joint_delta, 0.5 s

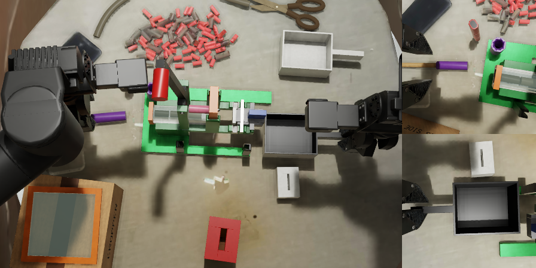R joints -117 -55 159 -122 -62 35 6, 313 -303 56, 3 7 -100, 97 -24 1, 10. L joints -52 35 -74 -101 -33 56 -86, 446 149 90, 1 1 -100, -100 10 -1, 41. Camera 176 -3 1005, 20 -4 -98, -20 -98 0

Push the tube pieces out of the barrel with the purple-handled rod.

R540515466549501479525490 L503462482555499493522499
